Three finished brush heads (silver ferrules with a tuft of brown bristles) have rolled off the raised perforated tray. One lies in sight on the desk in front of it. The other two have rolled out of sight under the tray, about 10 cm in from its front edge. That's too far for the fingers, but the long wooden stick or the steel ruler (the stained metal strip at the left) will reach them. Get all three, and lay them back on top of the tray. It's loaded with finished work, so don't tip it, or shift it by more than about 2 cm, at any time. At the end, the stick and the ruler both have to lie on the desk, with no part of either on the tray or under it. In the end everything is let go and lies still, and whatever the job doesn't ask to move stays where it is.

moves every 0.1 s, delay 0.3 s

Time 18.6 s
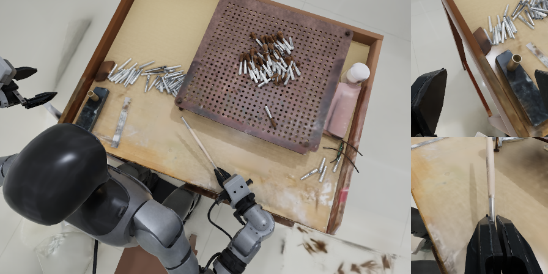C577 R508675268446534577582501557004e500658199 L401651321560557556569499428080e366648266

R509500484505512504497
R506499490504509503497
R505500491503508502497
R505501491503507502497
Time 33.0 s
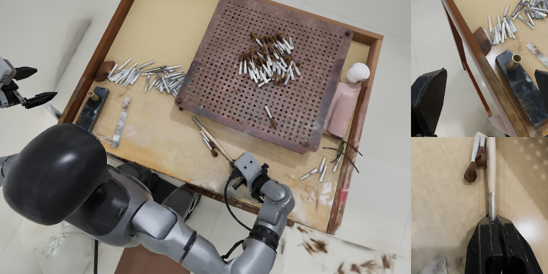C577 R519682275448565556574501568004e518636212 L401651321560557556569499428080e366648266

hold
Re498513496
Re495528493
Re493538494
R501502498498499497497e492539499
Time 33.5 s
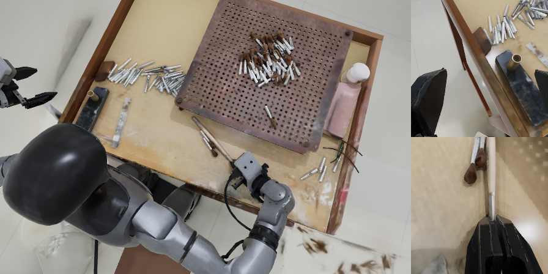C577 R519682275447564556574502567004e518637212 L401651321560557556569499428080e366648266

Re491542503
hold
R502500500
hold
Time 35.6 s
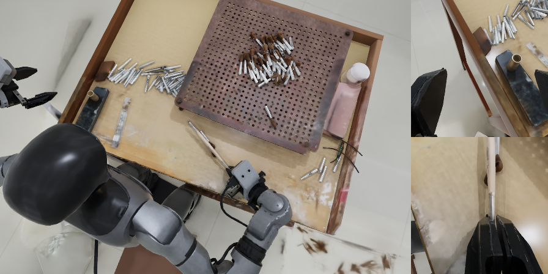C577 R514679269445561557574504567004e511650205 L401651321560557556569499428080e366648266

R492513497497500497497
R497514498497500498497
R499511498498501500525e500495499
R499507498499501501525e500495498
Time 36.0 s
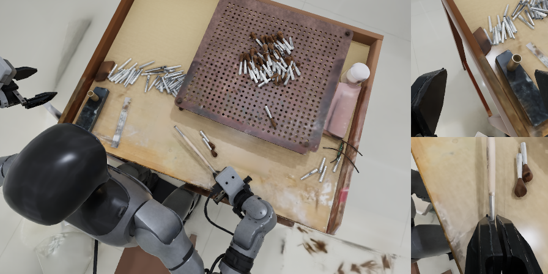C577 R507679266446562558574501568004e506649200 L401651321560557556569499428080e366648266

R500499498500501501517
R500492498
R501484497502500503500
R501479496503500505500
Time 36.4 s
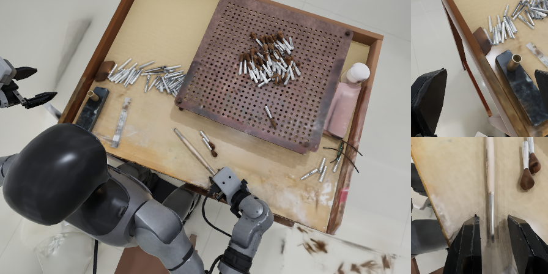C577 R507682266448564556574500568026e506648199 L401651321560557556569499428080e366648266

R501485497502500504500
R501493498501501503500
hold
hold
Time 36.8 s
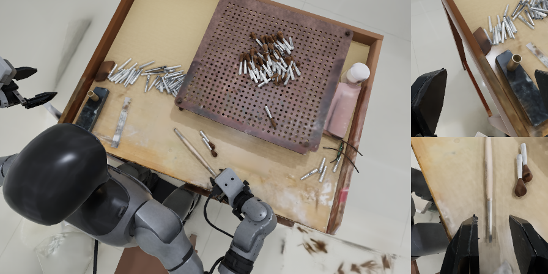C577 R507677266447561558574499568028e506647199 L401651321560557556569499428080e366648266

hold
hold
hold
hold
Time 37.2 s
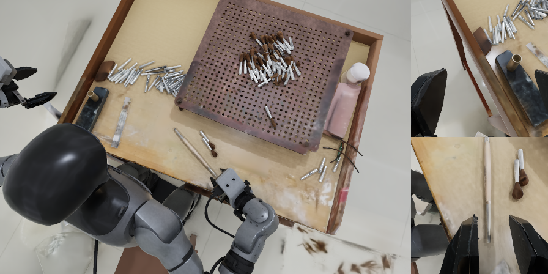C577 R507676265446560559574499568028e506647199 L401651321560557556569499428080e366648266

hold
hold
R499501512501502501505
R498501524501503501505
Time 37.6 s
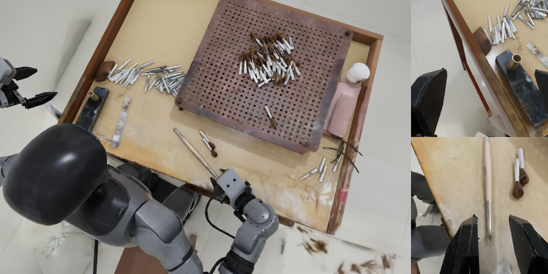C577 R507676265446560559574500567028e506647199 L401651321560557556569499428080e366648266

R497502530501504502500
R496503528501504502500
R496503523500504502500
R497503519500503502500
R497502515
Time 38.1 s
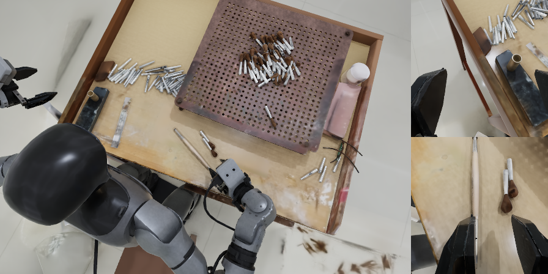C577 R507676273447558562576500565032e510647202 L401651321560557556569499428080e366648266

R498502512500502501500
R499502510
R499501509500502500500
R499501508
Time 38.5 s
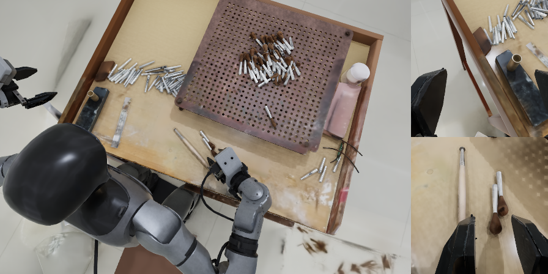C577 R506676280448557564578501562032e513648206 L401651321560557556569499428080e366648266

R499500508501501500500
R499500508
R500500507
R500500504
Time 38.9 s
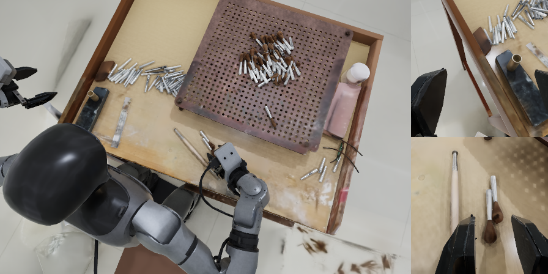C577 R506677282450556565580502560032e514648208 L401651321560557556569499428080e366648266

R500500502
hold
hold
hold
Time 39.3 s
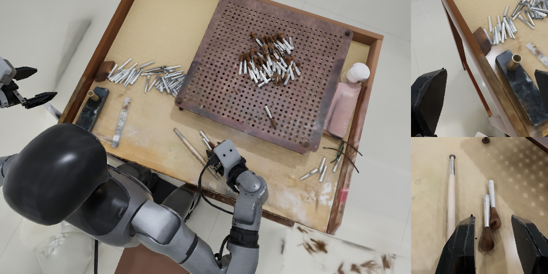C577 R505677284449556566580502560032e515648209 L401651321560557556569499428080e366648266

hold
hold
hold
hold
hold
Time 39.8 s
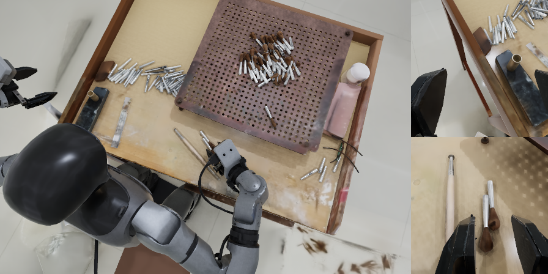C577 R505677284450556566580502560032e515649210 L401651321560557556569499428080e366648266

R498507505
R495514510
R495517509499499500500
R498518504
R500514501
R501510500
R501505500501500500468
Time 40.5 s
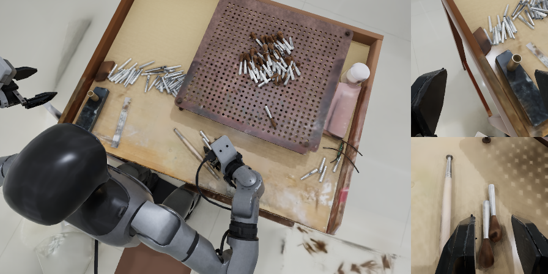C577 R503680287449556565579502561032e516650212 L401651321560557556569499428080e366648266

R501504500500501500468
R500503499500501500483
R501504499499501500483
R500504498499500500483
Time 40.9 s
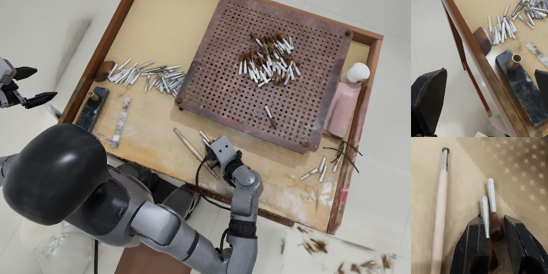C577 R503683288449555566579501561018e516652212 L401651321560557556569499428080e366648266

R501496497
R501489496
R501479495
R499470497
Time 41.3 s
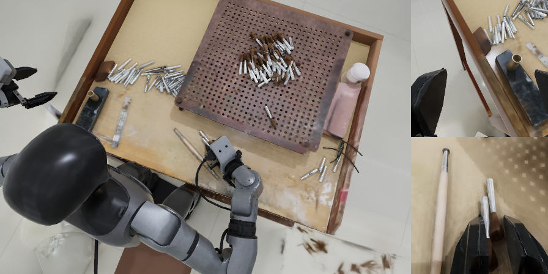C577 R503683288449555566579501561017e516651212 L401651321560557556569499428080e366648266

R499477499
R499488500
R499495500
R499497500
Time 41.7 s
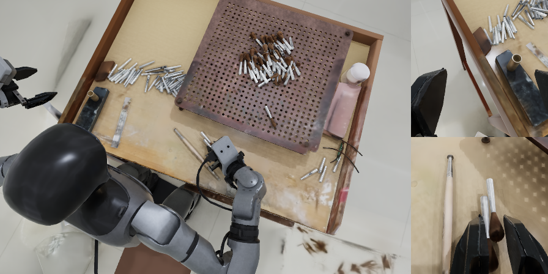C577 R504677286450557565580501560017e516648211 L401651321560557556569499428080e366648266

R499498500
hold
hold
hold
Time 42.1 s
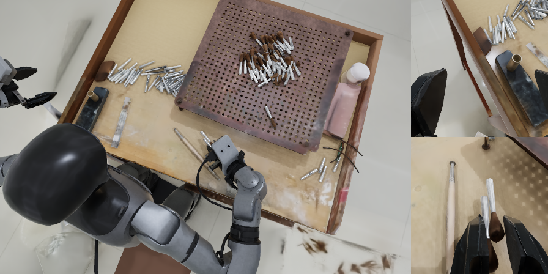C577 R504675286450557565580501560017e516647211 L401651321560557556569499428080e366648266

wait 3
R502486501502503501490
R503472501503505502490
R507466508504508503490
R510465515504509503490
R515477525503509502490
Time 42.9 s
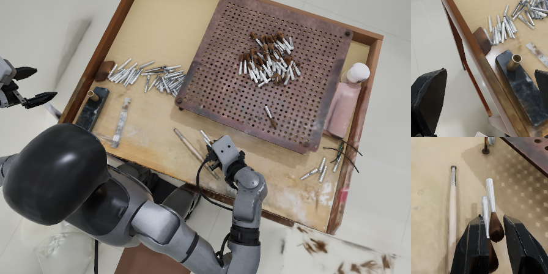C577 R504672286450555567580501560017e516647211 L401651321560557556569499428080e366648266

R519489532501510502490
R520500533499510502490
R520506533497509503490
R521509534497509502490
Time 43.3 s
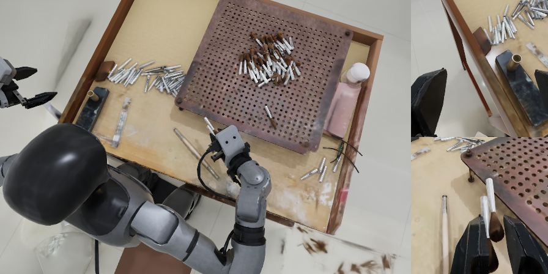C577 R507661293455550574585499553017e519643215 L401651321560557556569499428080e366648266

R520512530496509502490
R516520522494507500490
R514523516493506498490
R510520510495504498490
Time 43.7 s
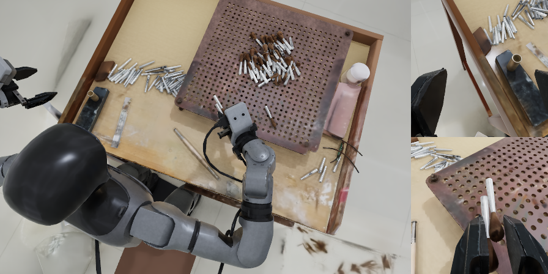C577 R512659306460548578589500546017e523641225 L401651321560557556569499428080e366648266

R507516505496503498490
R505509502498502498521
R504503502500501498521
R504497501501501498516
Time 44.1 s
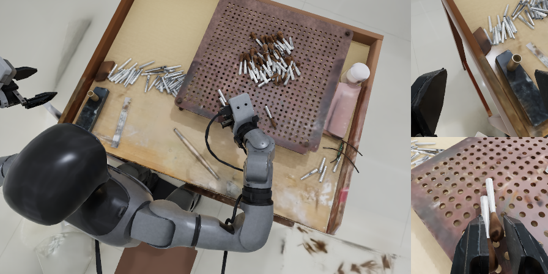C577 R515666311464552577591503541017e524644232 L401651321560557556569499428080e366648266

R504491501
R504483499502501500500
R504476498505501501500
R502480499505500501500
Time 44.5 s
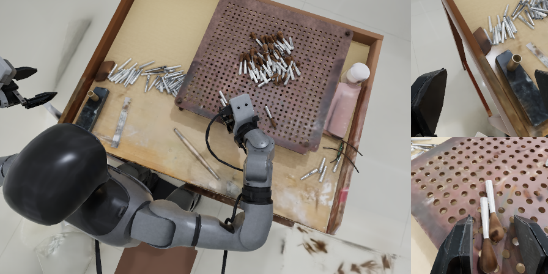C577 R515667311465553577591503540037e524644232 L401651321560557556569499428080e366648266

R502489500503500500500
R501494502
R501495502
R502495502
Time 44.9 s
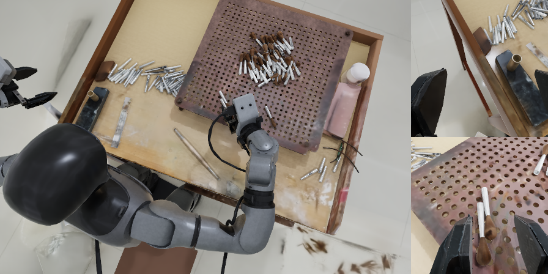C577 R517662310465551579592502539037e524643231 L401651321560557556569499428080e366648266

R502496501
R502497501
R502498501
hold
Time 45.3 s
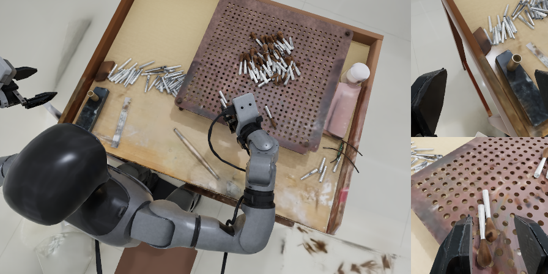C577 R516661311465551579592502540037e524643231 L401651321560557556569499428080e366648266

hold
hold
hold
R505497488504500501540
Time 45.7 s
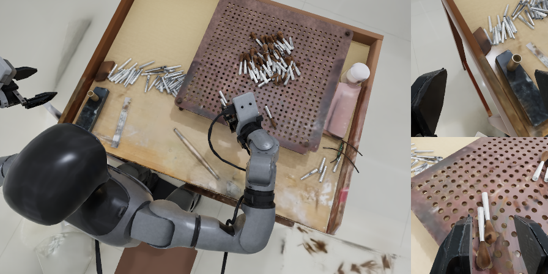C577 R516661311465550579592501540037e524642230 L401651321560557556569499428080e366648266

R509493476507500503540
R507489481507499502527
R503474485513498502509
R506472479515498504500
R507467479516499505500
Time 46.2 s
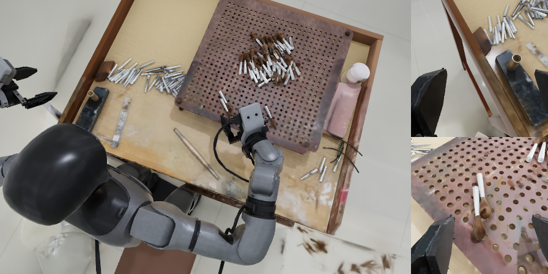C577 R520663305466549580593503538074e522642224 L401651321560557556569499428080e366648266

R504457488518499504500
R502470495512500503500
R500486498506500502500
R500495499
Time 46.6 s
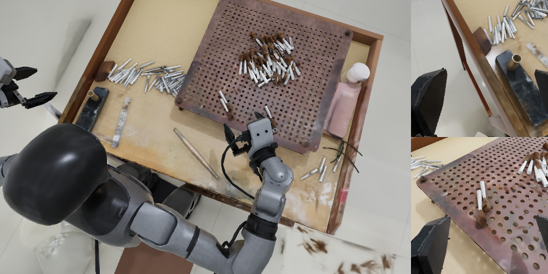C577 R522655298463535586592502539079e520642217 L401651321560557556569499428080e366648266

R499499499
hold
hold
hold
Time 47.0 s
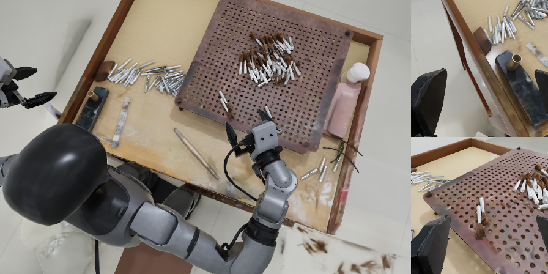C577 R523649298462528588592500539079e519643216 L401651321560557556569499428080e366648266

hold
hold
hold
hold
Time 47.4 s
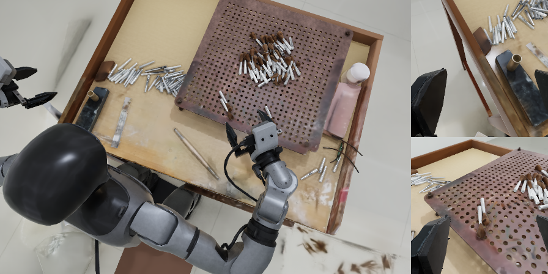C577 R523649297462527588592501539079e519643216 L401651321560557556569499428080e366648266

hold
hold
hold
hold
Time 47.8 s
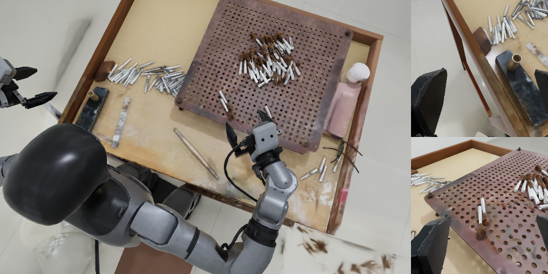C577 R523649297462527588592501539079e519643216 L401651321560557556569499428080e366648266

hold
hold
hold
hold
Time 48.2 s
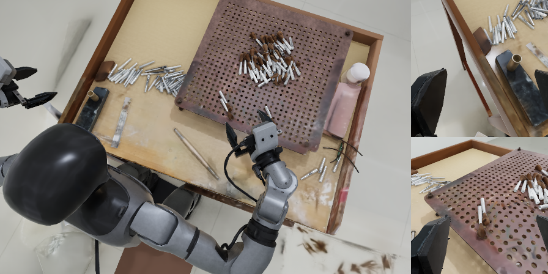C577 R523649297462527588592501539079e519643216 L401651321560557556569499428080e366648266

done
